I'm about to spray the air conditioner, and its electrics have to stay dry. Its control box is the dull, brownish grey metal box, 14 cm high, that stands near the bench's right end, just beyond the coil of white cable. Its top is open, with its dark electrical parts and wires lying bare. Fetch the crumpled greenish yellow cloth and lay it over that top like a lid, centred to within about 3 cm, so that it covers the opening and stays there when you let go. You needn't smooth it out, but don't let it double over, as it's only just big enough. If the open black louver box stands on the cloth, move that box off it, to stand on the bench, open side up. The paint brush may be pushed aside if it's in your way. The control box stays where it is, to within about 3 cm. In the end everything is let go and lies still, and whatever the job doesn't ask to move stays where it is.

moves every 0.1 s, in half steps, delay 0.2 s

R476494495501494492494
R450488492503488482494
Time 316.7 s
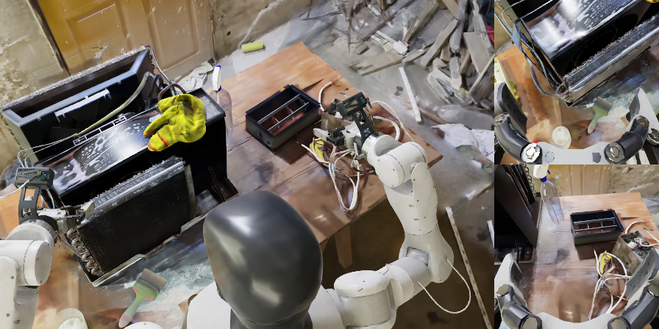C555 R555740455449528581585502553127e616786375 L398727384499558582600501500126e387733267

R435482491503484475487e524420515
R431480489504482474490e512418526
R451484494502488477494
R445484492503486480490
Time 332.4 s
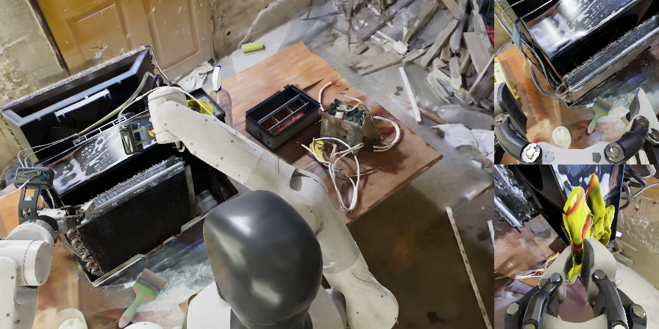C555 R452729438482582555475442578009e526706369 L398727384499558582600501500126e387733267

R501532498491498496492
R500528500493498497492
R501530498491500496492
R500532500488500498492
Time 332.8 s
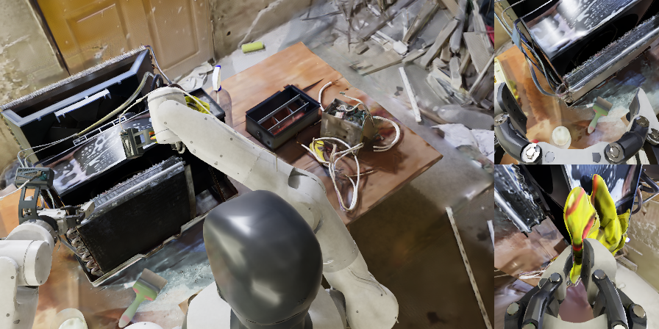C555 R451735437483585549473448581009e525708371 L398727384499558582600501500126e387733267

R498520499492500499492
R498516499494500498492
R498516499
R503514503499500497492
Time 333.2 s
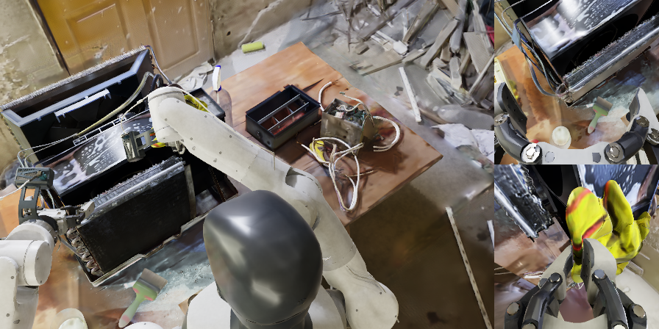C555 R451739437484588544472453584009e524710372 L398727384499558582600501500126e387733267

R504512501496500499492
R503506503496500499519
R503502503498500499519
R504500506503502499515
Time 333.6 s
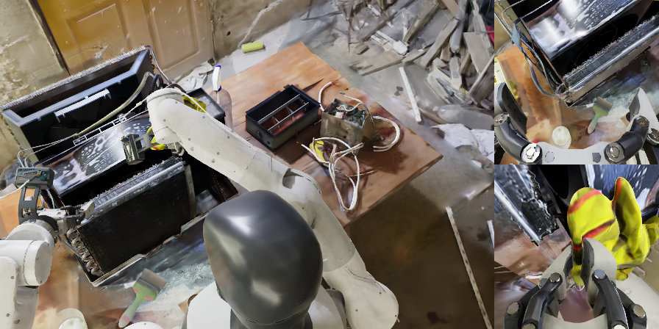C555 R451742436484590541471456585011e523711372 L398727384499558582600501500126e387733267

hold
hold
hold
hold
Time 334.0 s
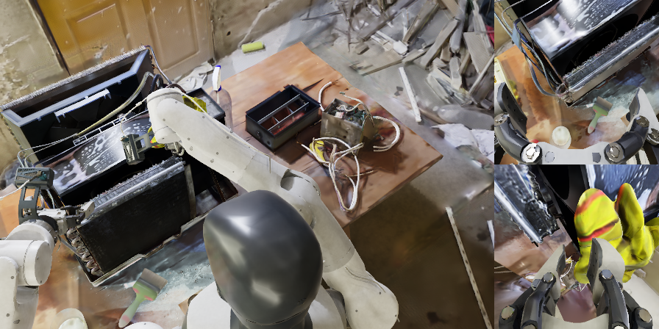C555 R451742437485590542471456585026e523711372 L398727384499558582600501500126e387733267

R504492501
R503486499
R500488500
R501494503
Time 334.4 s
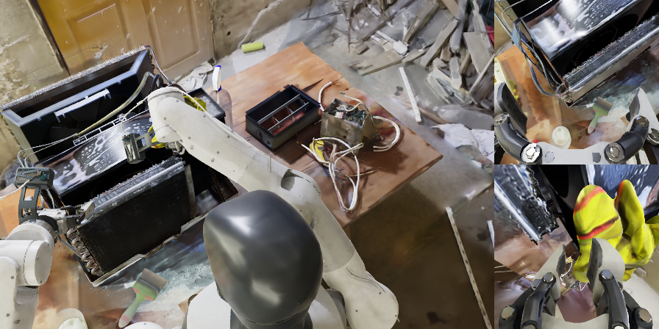C555 R451741437485590541472456585026e523711372 L398727384499558582600501500126e387733267

hold
hold
hold
hold
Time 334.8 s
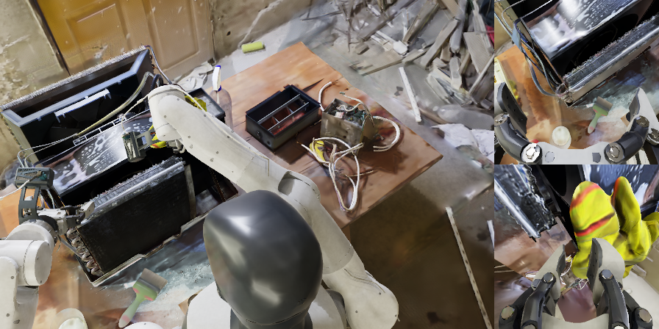C555 R452740437485590542472456585026e522711370 L398727384499558582600501500126e387733267

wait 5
R502502505
R507504509502500501500
R509504510e521484501
R511506506
R502510501
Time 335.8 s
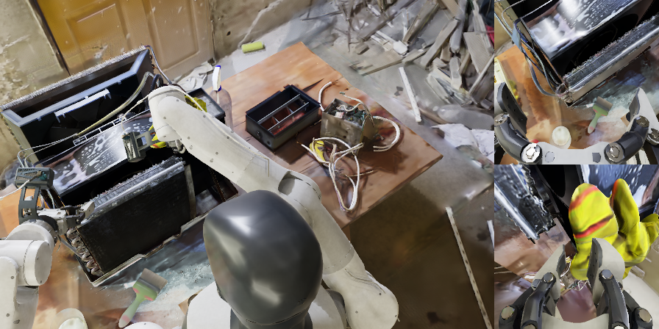C555 R452741438485589543471455584026e522710370 L398727384499558582600501500126e387733267

R500510500
R501508503
R503508503
R504506501502500501474e514494507
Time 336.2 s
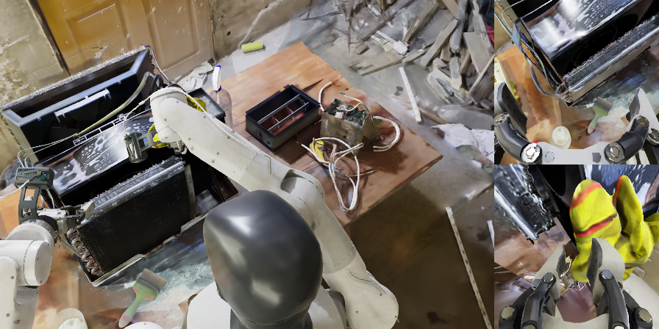C555 R452742438485589543471455584026e524709370 L398727384499558582600501500126e387733267

R504502501502500501474e512494507
R498504495497498501485
R500502500497500501491
R500502500497500501491
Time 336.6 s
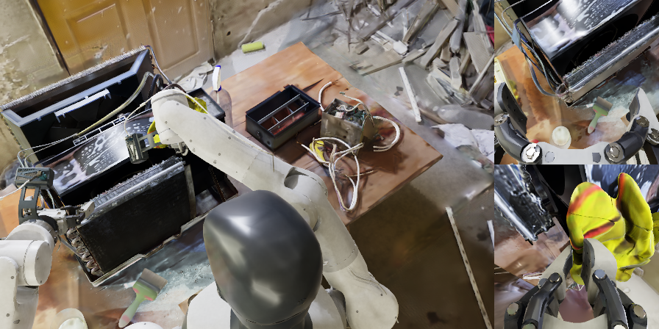C555 R452743438485589544472454584009e525708371 L398727384499558582600501500126e387733267

R500502500500500500491
hold
hold
hold
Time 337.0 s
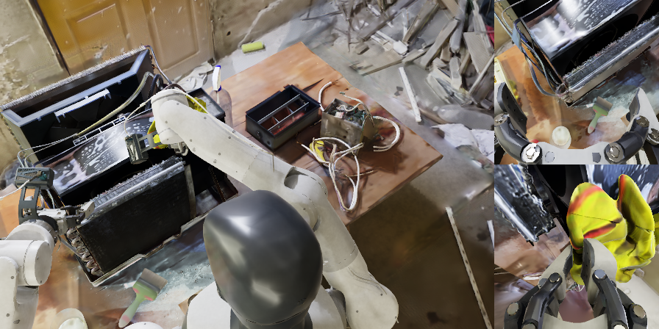C555 R452743438484589543471454584009e525708371 L398727384499558582600501500126e387733267

hold
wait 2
R504476501506500502492
R507452503513500505492
R509426504521500508492
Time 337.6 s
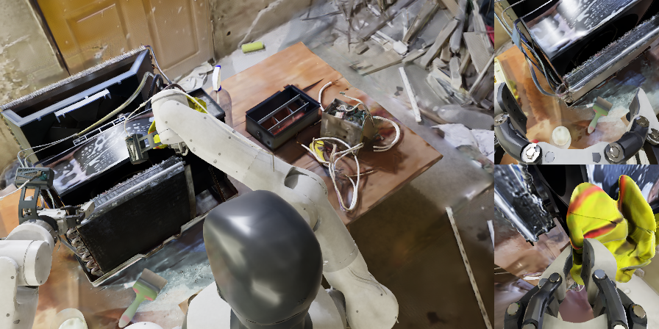C555 R453742438484588544472453584009e526707370 L398727384499558582600501500126e387733267

R512414502525500507492
R508444501516500504492
R504480500e509496505
Re504504512
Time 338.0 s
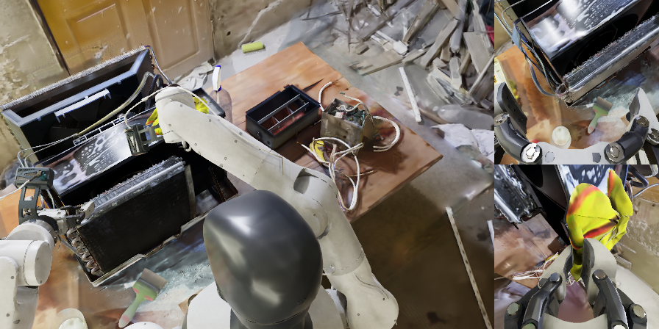C555 R454728439480580556474441576009e530702367 L398727384499558582600501500126e387733267

R493504495
R497502497
hold
hold
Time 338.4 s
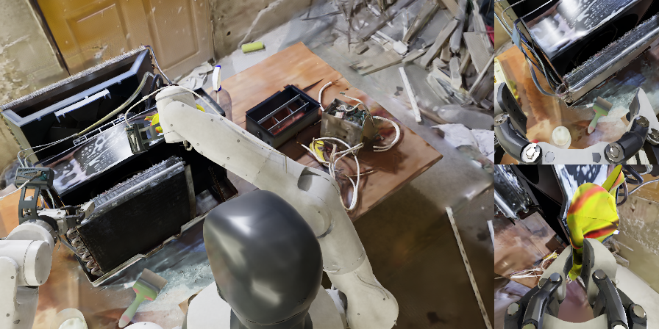C555 R455728439480581556474441576009e531702367 L398727384499558582600501500126e387733267

hold
hold
hold
hold
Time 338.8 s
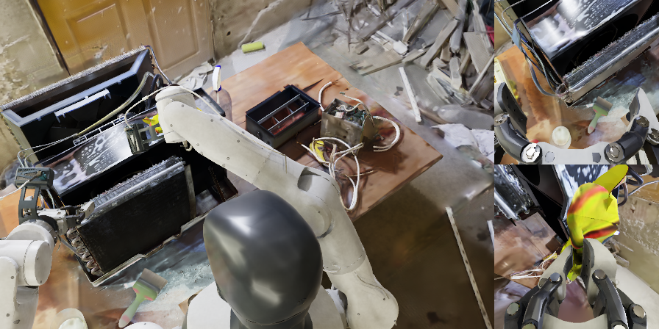C555 R454728439480581556474441576009e531702367 L398727384499558582600501500126e387733267

R525468503509498504492
R547436507519494507492
R577424516524492509492
R590436521525490507492
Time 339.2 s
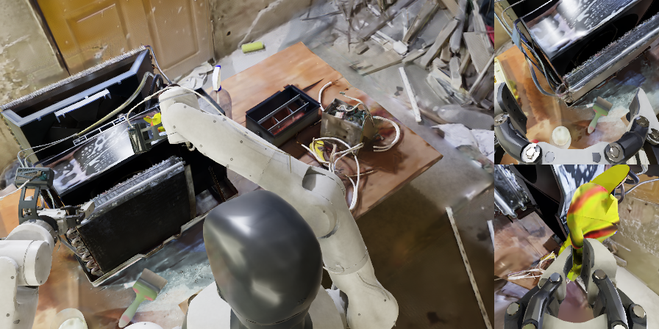C555 R457724440478578559474437573009e536699366 L398727384499558582600501500126e387733267

R586470526516492502492e608480508
R573498527510494497492e586500526
R559516526503494497492
R537512516
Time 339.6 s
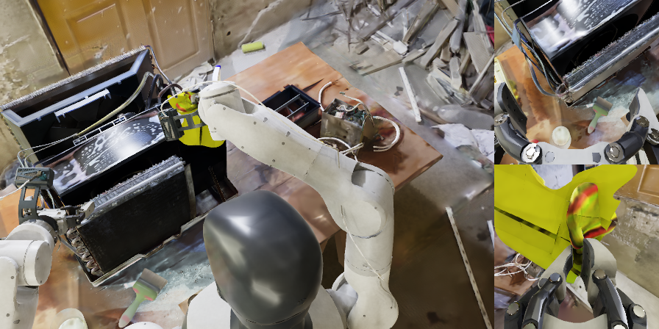C555 R474713445472567569473425561009e556692363 L398727384499558582600501500126e387733267

R542510520503496499492
R551510528505494498492
R566514535505496498492
R541512522e547516522
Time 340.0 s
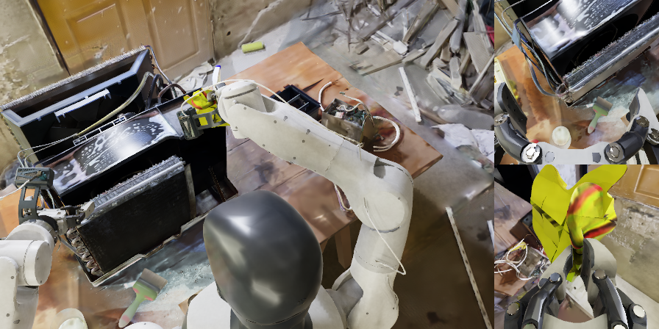C555 R483715450470565570469424558009e566693366 L398727384499558582600501500126e387733267

R541514522503496499492e547520524
R544520529505492498492
R559524537505494498492
R538520523
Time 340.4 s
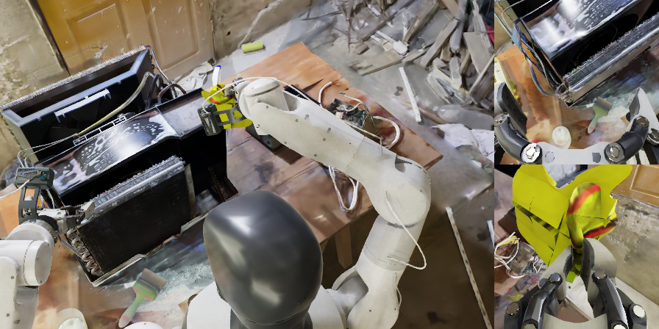C555 R493717456469562572467422553009e576696369 L398727384499558582600501500126e387733267

R537522527501498498492
R542524535503494497492
R556532544503496499492
R536524529
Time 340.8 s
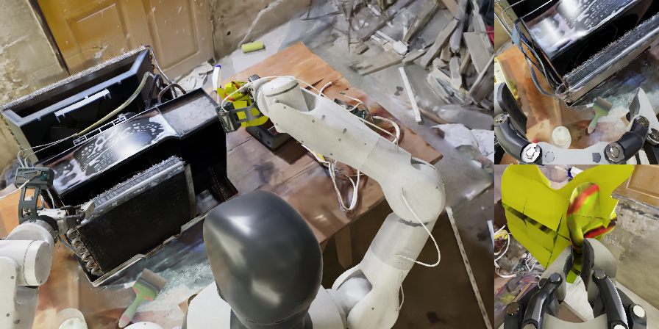C555 R504720464468560573463421549009e585700372 L398727384499558582600501500126e387733267

R533528527502496501492
R537530537505494498492
R549540546503496499492
R530530528
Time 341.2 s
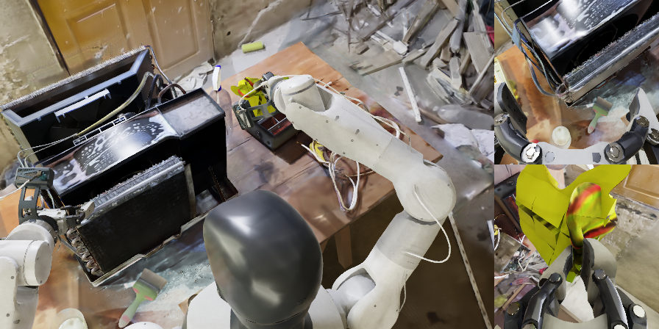C555 R511724470466558574462419545009e592705375 L398727384499558582600501500126e387733267

R529530530500498500492
R535532539503496497492
R546542549503496499492
R530530533
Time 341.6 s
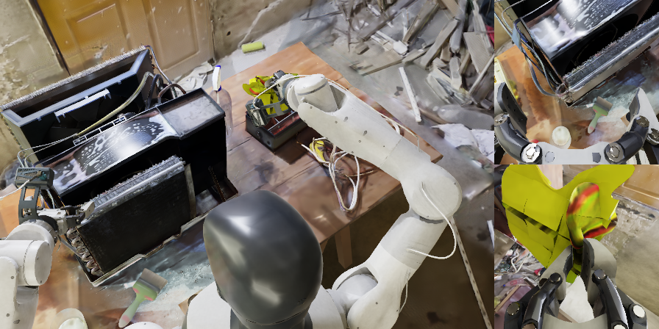C555 R518730477465556575460419542009e597710377 L398727384499558582600501500126e387733267

R532530533502498501492e508508501
R536530541504496500492e510510502
R553538552503498497492
R534526534
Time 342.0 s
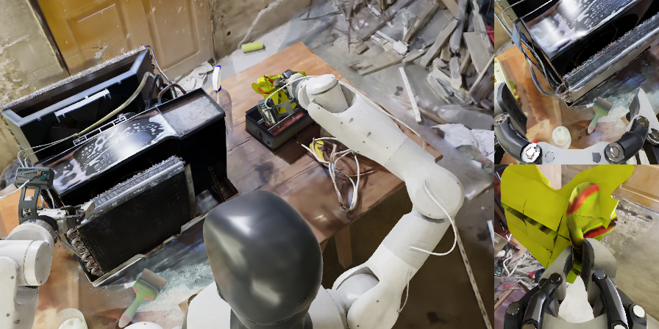C555 R524736484462554575458418538009e600714379 L398727384499558582600501500126e387733267

R530530535502500501492
R533532544504496500492
R546544554503498499492
R533530536
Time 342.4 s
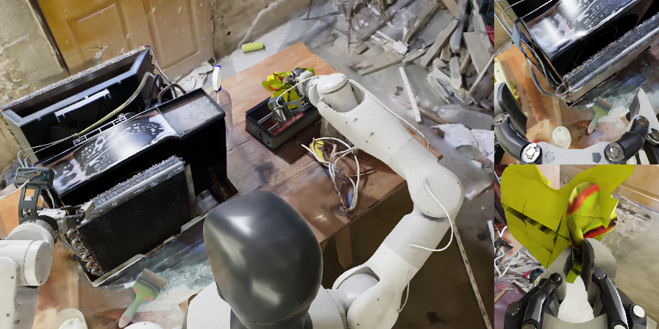C555 R532742494461552576456417534009e602718381 L398727384499558582600501500126e387733267

R532528535503498499492
R532530546505496498492
R545542555503498499492
R531532537
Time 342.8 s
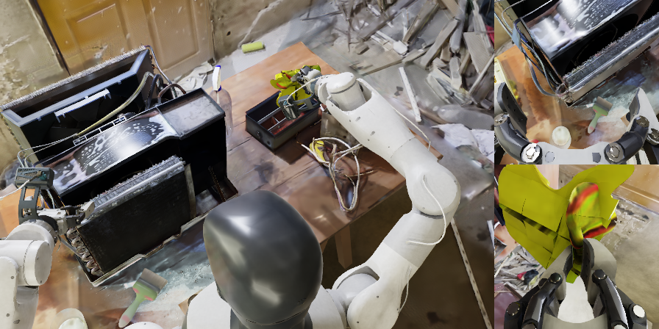C555 R538747502460550577454416530009e602721384 L398727384499558582600501500126e387733267

R528530538503498499492
R527530547505496498492
R538542557503498497492
R526530538
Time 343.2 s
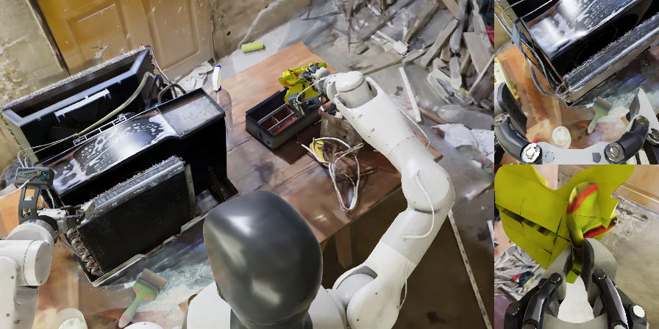C555 R544753510458548577453416527009e600725387 L398727384499558582600501500126e387733267

R525528535503500499492
R520524537504496500492
R525528537
R520522531501500496492
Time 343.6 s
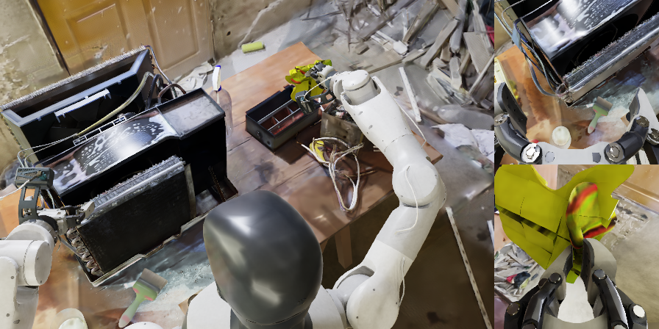C555 R548757517456546577453415524009e597728391 L398727384499558582600501500126e387733267

R514516525
R512514519503498499492
R511512517
R508512514
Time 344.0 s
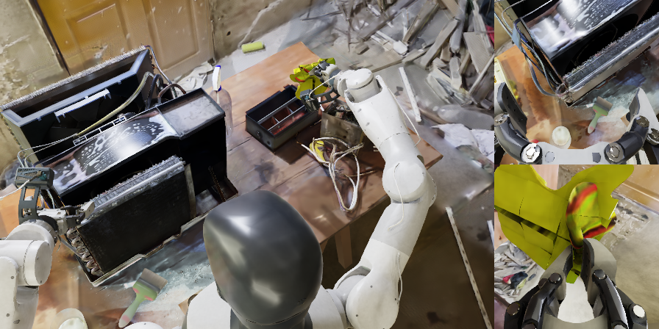C555 R552761523456545577452415522009e593732395 L398727384499558582600501500126e387733267

R505508510
R503506510
R505506510
R503506510503498499492
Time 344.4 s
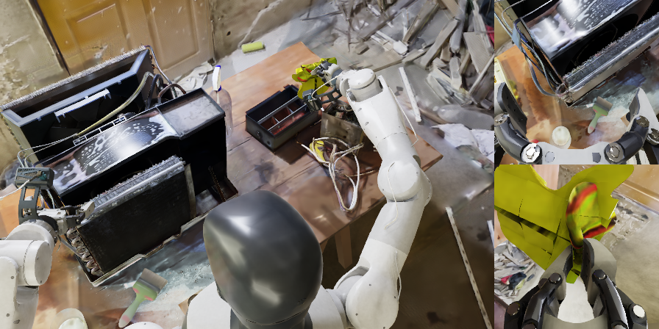C555 R554763525456545577451415522009e591734397 L398727384499558582600501500126e387733267

R502504507
R499502504
hold
hold
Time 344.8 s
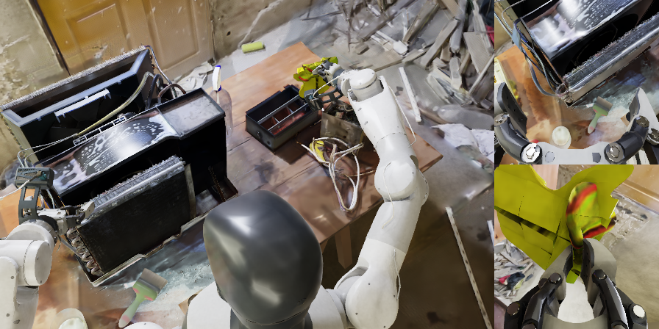C555 R555764527455545578451415521009e590735398 L398727384499558582600501500126e387733267

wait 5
R514496503499512502492
R529492507499522502492
R538486508500528504492
R543484510500534504492
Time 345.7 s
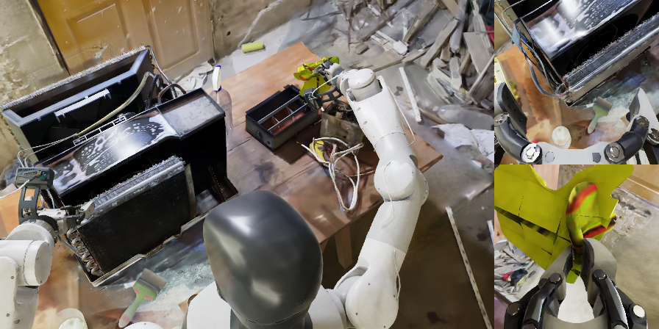C555 R557764528460545580452415523009e591735398 L398727384499558582600501500126e387733267

R546484509500536504492
R544484508500536504492
R547486507500536504492
R545488506501536503492
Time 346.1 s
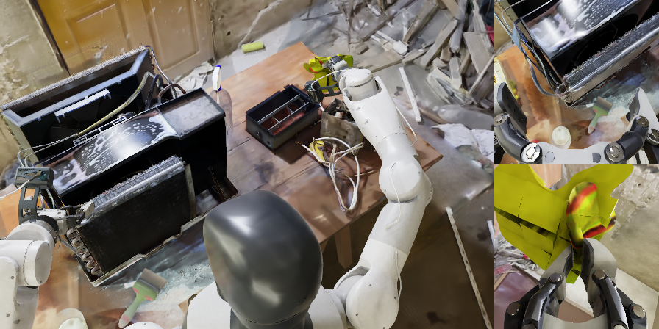C555 R566761530480544588462414534009e592733396 L398727384499558582600501500126e387733267

R541494505501536503492
R541500505501534503492
R546504502504536501492
R547506500504536500492
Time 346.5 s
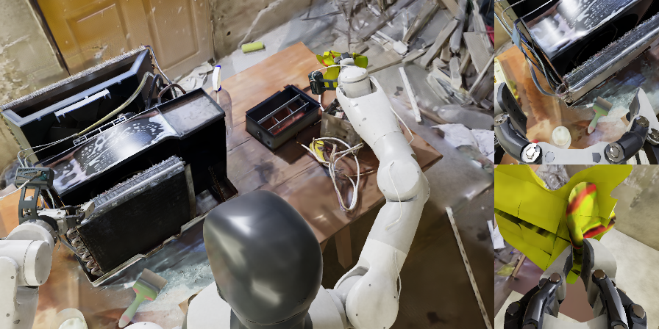C555 R577759531504543590474413542009e590733397 L398727384499558582600501500126e387733267

R543510499502536501492
R546512498502536501492
R538524495501534503492e471530519
R531538492499532504492
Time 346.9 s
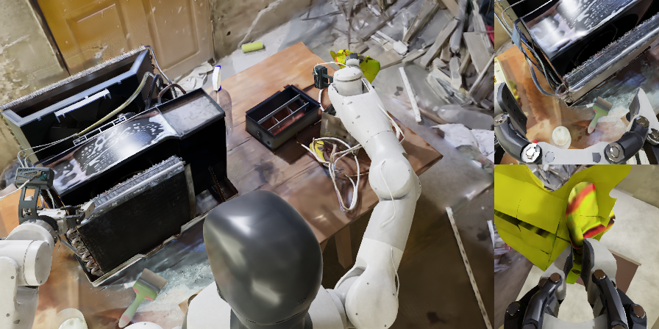C555 R588761531530540586488412546009e586736400 L398727384499558582600501500126e387733267

R504558482491522507492
R488566474485514507492
R487544482488508504492
R478538474485502507492
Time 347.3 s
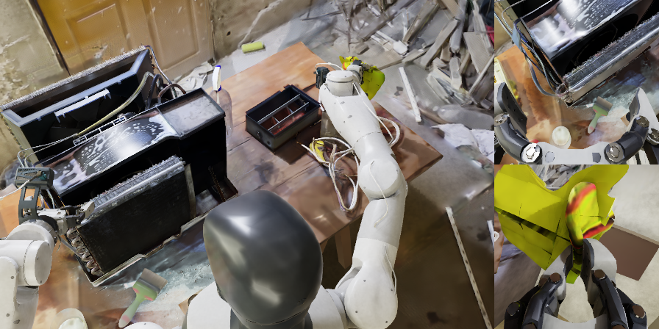C555 R592769528543545578499413550009e581740402 L398727384499558582600501500126e387733267

R472542460476502512492
R480528469481500510492
R477522470486500510492
R475534459481502512492
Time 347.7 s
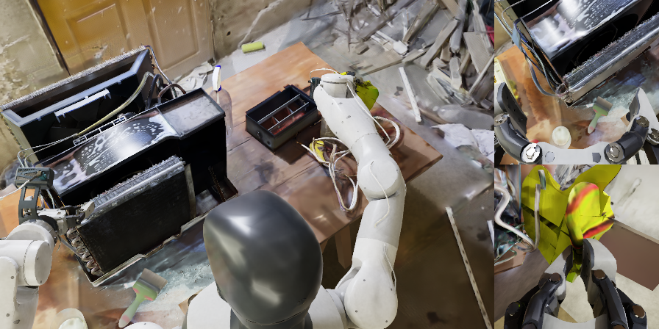C555 R586778522541558570505422562009e582741403 L398727384499558582600501500126e387733267

R467540451477500515492
R465536451479500516492
R469536452480502514492
R467538456480502514492
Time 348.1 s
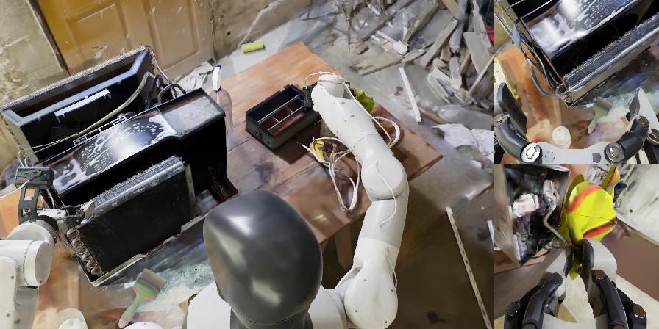C555 R581786513536572559514433573009e584741402 L398727384499558582600501500126e387733267

R474542462478502518492
R482542470478500518492
R494524483488502510492
R496520488490502509492
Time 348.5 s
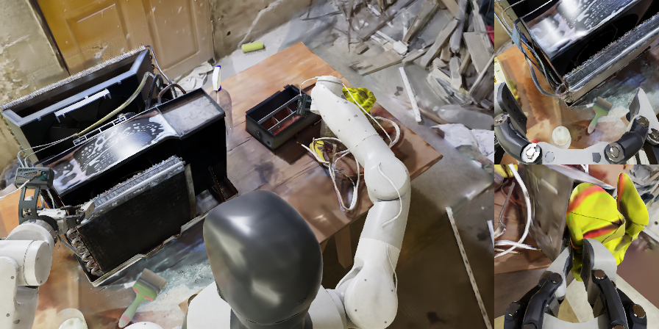C555 R574794505527584547521447582009e584741402 L398727384499558582600501500126e387733267

R492524486488502510492
R495518490492502505492
R496514494496500505492
R496516494496500505492
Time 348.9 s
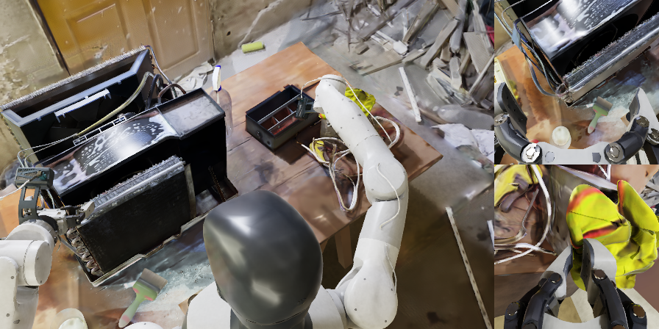C555 R574798503523588541525454585009e584743402 L398727384499558582600501500126e387733267

R498518493494500504492
R501512496
R501508498499500504492
R499510497
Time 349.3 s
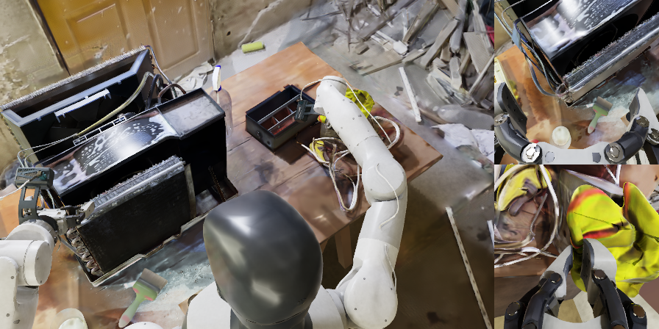C555 R573801502520590539526457586009e584744403 L398727384499558582600501500126e387733267

R500514494497500503492
R500516494495500502492
R501510496
R501504498e496492500
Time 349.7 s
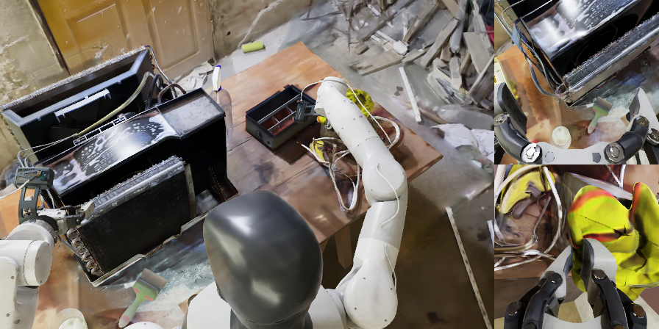C555 R572803501518591538527458587009e584744403 L398727384499558582600501500126e387733267

Re498490499
R504498501
hold
hold
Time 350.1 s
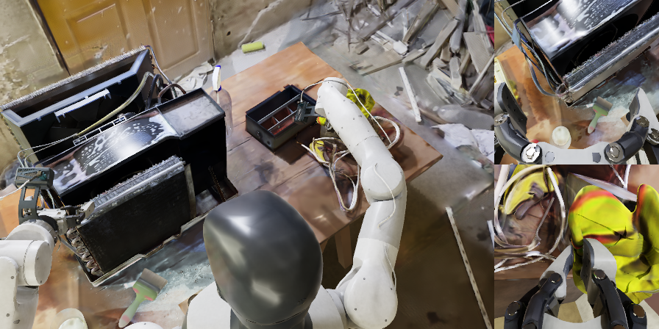C555 R572804501518591537527460587009e583744403 L398727384499558582600501500126e387733267

hold
hold
hold
hold
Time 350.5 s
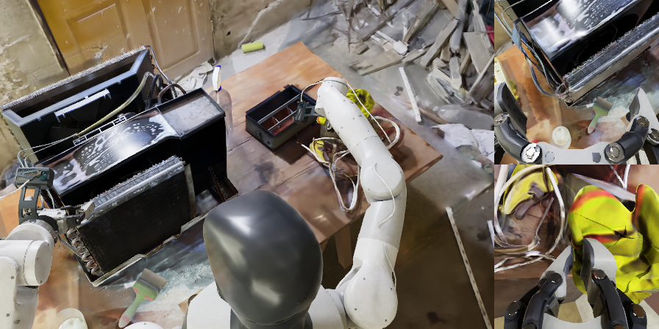C555 R572804501518591537527460587009e583744403 L398727384499558582600501500126e387733267

hold
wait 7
R497496501499494502492
R497494503499488502492
R500492504502486501492
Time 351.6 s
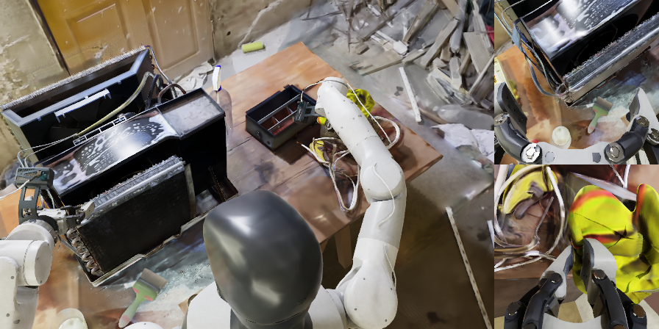C555 R572804501517591537526460588009e583744403 L398727384499558582600501500126e387733267

R503492503500488500492
R502496501500492500492
hold
hold
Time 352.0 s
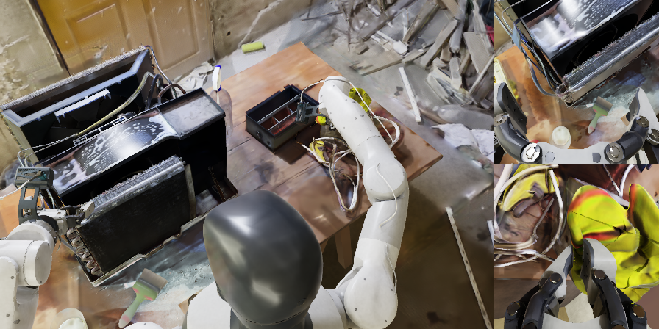C555 R571802502513591538518460590009e584743402 L398727384499558582600501500126e387733267

hold
hold
hold
hold
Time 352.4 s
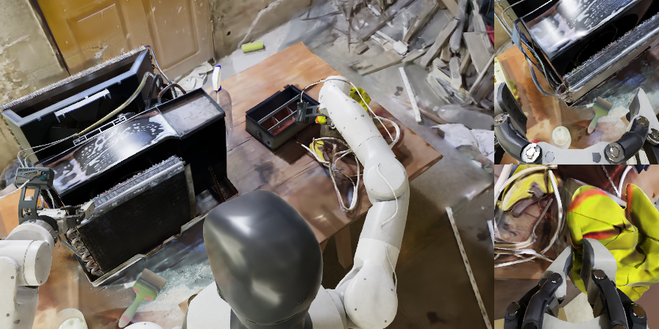C555 R571802502513591539518460590009e585743402 L398727384499558582600501500126e387733267

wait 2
R500500500500502500514
R500500500500502500511
R498500499500500500509
hold
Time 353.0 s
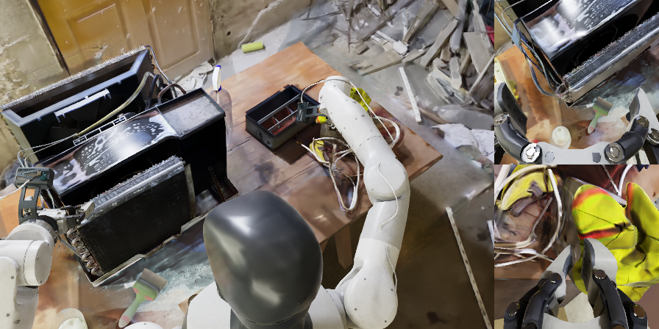C555 R572802502513591539518459590014e585743402 L398727384499558582600501500126e387733267

hold
hold
R496486492
R494472487
